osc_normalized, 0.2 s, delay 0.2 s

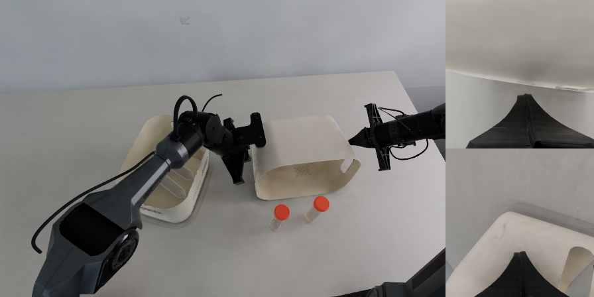R 379 -405 109, 35 48 -81, -92 3 -38, 0. L 385 -122 105, 9 -48 -87, -99 4 -13, 0. Camera 46 -1 733, 51 -9 -85, -18 -98 0

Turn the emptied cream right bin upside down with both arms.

[-0.001, 0.053, -0.022, 0.000, 0.002, -0.021, 1.00, 0.009, -0.039, 0.005, -0.002, -0.004, -0.023, 1.00]
